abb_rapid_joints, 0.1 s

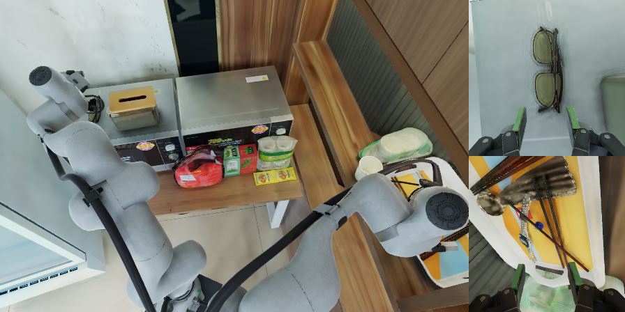R joints -54 -46 21 -133 25 123 114, 426 -397 524, 52 -23 -82, -32 84 -44, 52. L joints 57 16 1 -91 -11 127 35, 416 822 368, 31 21 -93, 50 -86 -3, 50. Camera -88 -41 1331, 48 20 -85, 39 -92 0
T_ROB_R: MoveAbsJ [-54.1,-46.0,21.2,-133.0,24.9,122.7,114.3], vmax, fine, tool0;
T_ROB_R: g_MoveTo 52.2;
T_ROB_L: MoveAbsJ [57.3,15.9,0.6,-90.6,-11.0,126.7,34.9], vmax, fine, tool0;
T_ROB_L: g_MoveTo 49.5;

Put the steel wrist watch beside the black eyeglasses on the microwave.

T_ROB_R: MoveAbsJ [-55.9,-42.4,23.6,-132.0,22.8,128.4,112.9], vmax, fine, tool0;
T_ROB_R: g_MoveTo 51.8;
T_ROB_L: MoveAbsJ [57.7,12.9,1.2,-88.9,-10.8,121.1,35.3], vmax, fine, tool0;
T_ROB_L: g_MoveTo 44.8;
